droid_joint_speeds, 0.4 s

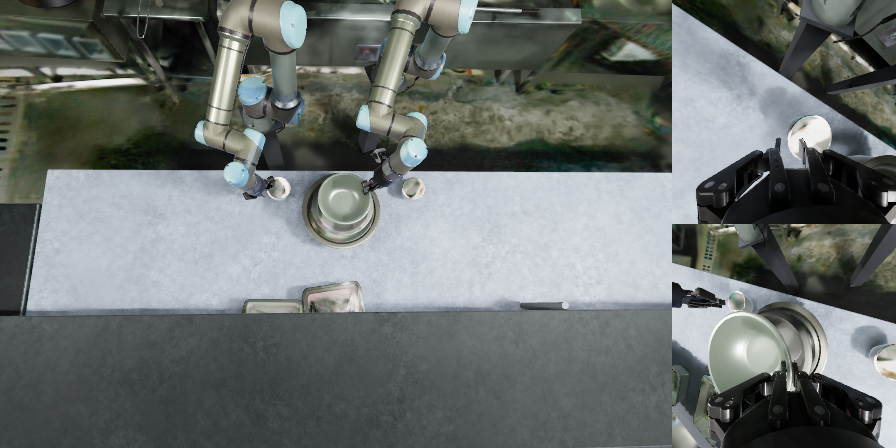R joints -127 -76 93 -121 -108 -39, -538 35 255, 0 37 -93, 0 -93 -37, 11. L joints 231 -97 129 -114 -82 -49, -372 388 115, 3 -21 -98, 17 -96 21, 31. Camera -861 341 1600, 18 -11 -98, -35 -94 4

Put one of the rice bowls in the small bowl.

[-0.03, 0.04, -0.02, 0.05, 0.08, -0.01, 1.00, 0.02, 0.05, 0.06, -0.10, 0.00, 0.02, 0.66]
